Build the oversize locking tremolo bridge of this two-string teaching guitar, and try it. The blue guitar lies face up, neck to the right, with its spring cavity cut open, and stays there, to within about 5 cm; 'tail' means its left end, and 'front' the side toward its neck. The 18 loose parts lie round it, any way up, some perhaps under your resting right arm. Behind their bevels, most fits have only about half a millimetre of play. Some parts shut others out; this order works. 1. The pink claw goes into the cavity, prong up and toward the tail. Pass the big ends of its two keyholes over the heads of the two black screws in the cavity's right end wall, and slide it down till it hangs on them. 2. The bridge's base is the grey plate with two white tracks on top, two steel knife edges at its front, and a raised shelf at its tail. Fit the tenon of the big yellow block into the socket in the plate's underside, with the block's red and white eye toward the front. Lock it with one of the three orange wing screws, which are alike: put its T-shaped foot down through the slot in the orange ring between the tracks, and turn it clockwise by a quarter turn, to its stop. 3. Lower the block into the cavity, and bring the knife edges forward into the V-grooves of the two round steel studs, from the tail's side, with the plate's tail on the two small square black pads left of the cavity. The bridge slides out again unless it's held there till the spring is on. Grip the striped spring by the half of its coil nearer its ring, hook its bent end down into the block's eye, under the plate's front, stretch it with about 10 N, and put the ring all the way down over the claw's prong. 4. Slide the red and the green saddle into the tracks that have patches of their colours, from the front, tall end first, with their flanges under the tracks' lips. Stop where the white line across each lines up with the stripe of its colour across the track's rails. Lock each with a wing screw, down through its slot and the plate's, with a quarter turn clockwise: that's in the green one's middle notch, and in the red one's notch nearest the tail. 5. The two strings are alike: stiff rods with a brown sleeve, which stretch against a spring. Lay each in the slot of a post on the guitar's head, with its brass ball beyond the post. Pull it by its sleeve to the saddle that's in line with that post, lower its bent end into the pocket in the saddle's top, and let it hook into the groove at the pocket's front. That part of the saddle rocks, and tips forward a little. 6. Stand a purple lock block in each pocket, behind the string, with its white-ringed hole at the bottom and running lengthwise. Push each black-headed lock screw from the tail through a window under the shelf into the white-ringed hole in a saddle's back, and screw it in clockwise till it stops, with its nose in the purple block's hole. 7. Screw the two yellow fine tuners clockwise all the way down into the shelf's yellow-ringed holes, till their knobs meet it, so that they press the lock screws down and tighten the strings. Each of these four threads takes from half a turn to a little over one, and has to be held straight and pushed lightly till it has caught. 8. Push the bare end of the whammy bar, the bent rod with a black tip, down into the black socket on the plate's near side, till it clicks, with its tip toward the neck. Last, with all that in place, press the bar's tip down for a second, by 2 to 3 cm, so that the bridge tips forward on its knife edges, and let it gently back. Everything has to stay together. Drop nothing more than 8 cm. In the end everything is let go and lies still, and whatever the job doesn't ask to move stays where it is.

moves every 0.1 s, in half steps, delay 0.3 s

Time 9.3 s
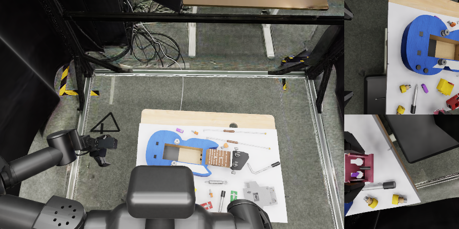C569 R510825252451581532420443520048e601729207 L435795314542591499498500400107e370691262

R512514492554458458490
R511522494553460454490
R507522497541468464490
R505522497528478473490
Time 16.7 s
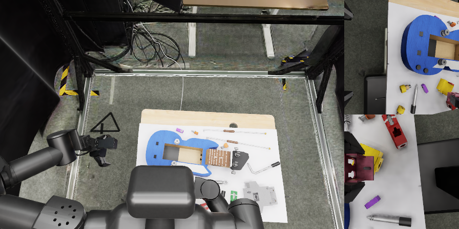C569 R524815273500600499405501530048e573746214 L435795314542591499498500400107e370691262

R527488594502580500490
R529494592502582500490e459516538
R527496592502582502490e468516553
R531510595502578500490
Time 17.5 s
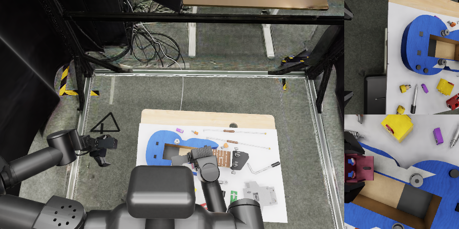C569 R538813307501600499487501599048e557751224 L435795314542591499498500400107e370691262

R503544513
R500548500e527500518
R500548502e534500522
R505526505
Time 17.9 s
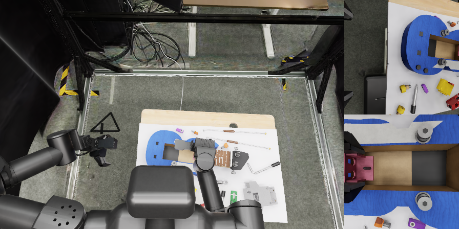C569 R541822316501600500514500599048e554752234 L435795314542591499498500400107e370691262

R500506502
R499498504
hold
hold
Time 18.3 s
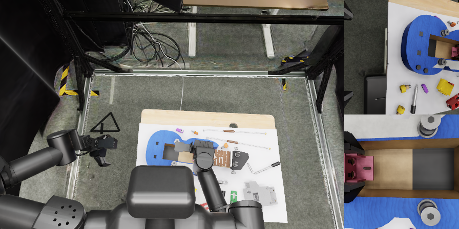C569 R541828316500600500514500599048e558752236 L435795314542591499498500400107e370691262

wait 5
R498500502
R498500502500498502490
Re519498508
Re517498506
R506498501
R506498499
R511500498e533496507
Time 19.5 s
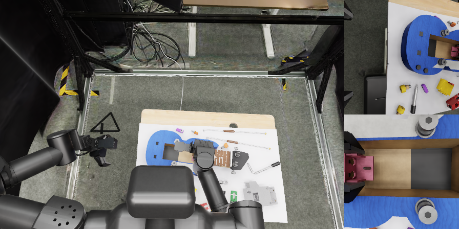C569 R540828317499600500514500599048e559752237 L435795314542591499498500400107e370691262

R513502497e541496511
R516500501
R515500499
R508500500
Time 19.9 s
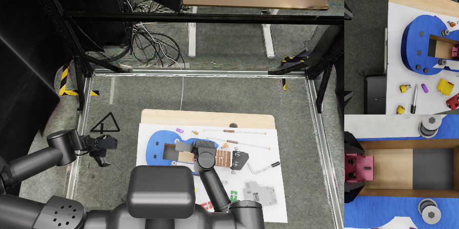C569 R542828317499600500514500599048e563751238 L435795314542591499498500400107e370691262

R504500499e515498505
R504500499e513498505
R504500501
R504500501
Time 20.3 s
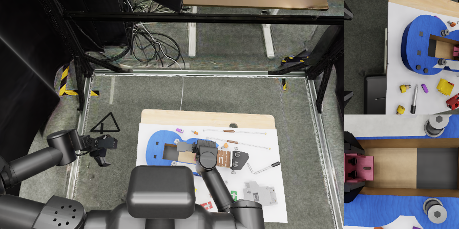C569 R543828316499600500514500599048e566751239 L435795314542591499498500400107e370691262

R504498501
R504500501
R504500501
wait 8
R502506500
R502512500
R502510498
R500512498e516496510
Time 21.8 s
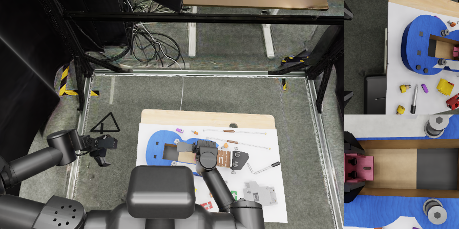C569 R543828317499600500513500599048e568750239 L435795314542591499498500400107e370691262

R500500500
R500500500500500500490
hold
hold
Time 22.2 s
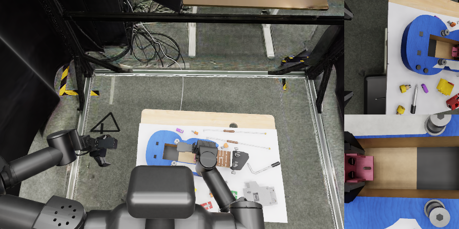C569 R543830316499600499513501599048e569750240 L435795314542591499498500400107e370691262

hold
hold
R500506500
R500512498502500502490
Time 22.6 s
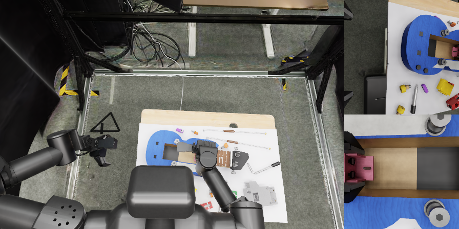C569 R543830316499600500514501599048e569750240 L435795314542591499498500400107e370691262

R500508498
hold
hold
hold
hold
